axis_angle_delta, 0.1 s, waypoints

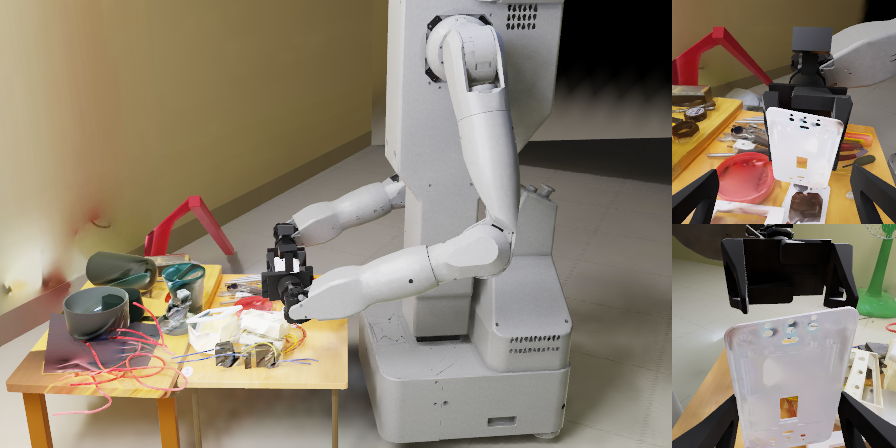R 412 24 123, 1 99 -13, 100 -1 0, 61. L 422 102 161, 12 -99 -5, -99 -12 2, 82. Base. Camera 460 1784 908, -9 -93 -34, -99 10 0

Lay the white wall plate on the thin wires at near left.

right position: -0.2 0.1 0.1; rotation: 0.99 0.09 -0.13 3.0; gripper: 2.0
left position: -0.6 -0.5 -0.1; rotation: -0.43 -0.26 -0.87 2.6; gripper: 8.0
base: 0.0 0.0 0.0
